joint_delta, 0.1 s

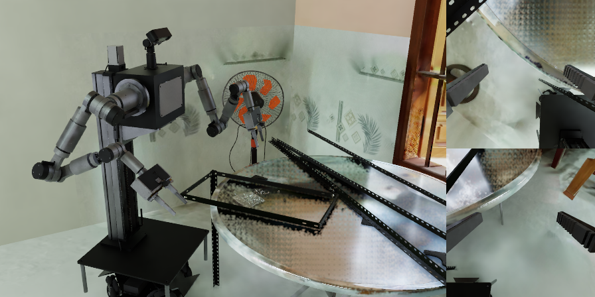R joints 63 -68 -68 -139 28 65 2, 308 -405 103, 78 -1 -63, 1 -100 3, 92. L joints -108 -85 108 -133 -8 132 -23, 394 394 103, 29 -1 -96, -1 -100 0, 92. Camera 947 -1675 845, -32 88 -34, 94 34 0

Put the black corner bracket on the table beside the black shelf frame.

R501501501500501501500500 L498496509510502492499500
